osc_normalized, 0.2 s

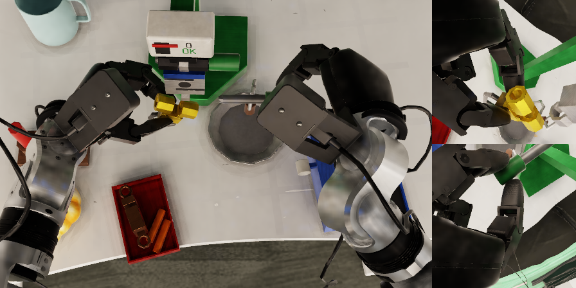R 314 -73 202, 29 54 -79, 95 -24 18, 16, tips 4 72 129, 2 96 125, -44 44 62. L 343 69 153, -21 -79 -58, -97 23 3, 17, tips 17 -70 128, 17 -90 131, -33 -36 59. Camera 65 55 777, 34 -6 -94, -18 -98 0

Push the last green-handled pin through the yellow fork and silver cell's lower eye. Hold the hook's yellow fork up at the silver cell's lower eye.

[0.000, 0.000, 0.000, 0.000, 0.000, 0.000, 1.00, 0.000, 0.000, 0.000, 0.000, 0.000, 0.000, 0.000, 0.000, 0.000, 0.002, 0.000, 0.001, 0.001, -0.008, 0.000, 1.00, 0.000, 0.000, 0.000, 0.000, 0.000, 0.000, 0.000, 0.000, 0.000]
